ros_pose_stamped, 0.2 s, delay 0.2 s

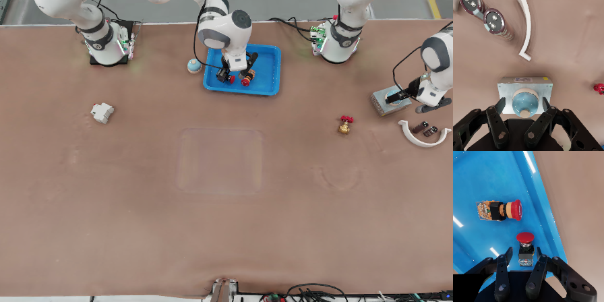R 141 13 30, -10 -18 -98, 88 -48 0, 56. L 281 718 53, -23 -8 -97, 35 -94 0, 83. Camera 864 33 1039, -34 -1 -94, 0 100 -2
right_pose: {position: {x: 0.1410, y: 0.0130, z: 0.0299}, orientation: {x: 0.857, y: 0.506, z: -0.089, w: 0.050}}
right_gripper: {position: 0.0561}
left_pose: {position: {x: 0.2814, y: 0.7185, z: 0.0535}, orientation: {x: 0.977, y: 0.176, z: -0.121, w: 0.021}}
left_gripper: {position: 0.0831}

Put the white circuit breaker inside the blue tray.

right_pose: {position: {x: 0.1460, y: -0.0183, z: 0.0866}, orientation: {x: 0.856, y: 0.505, z: -0.091, w: 0.056}}
right_gripper: {position: 0.0562}
left_pose: {position: {x: 0.2866, y: 0.7223, z: 0.1241}, orientation: {x: 0.979, y: 0.174, z: -0.101, w: 0.018}}
left_gripper: {position: 0.0838}
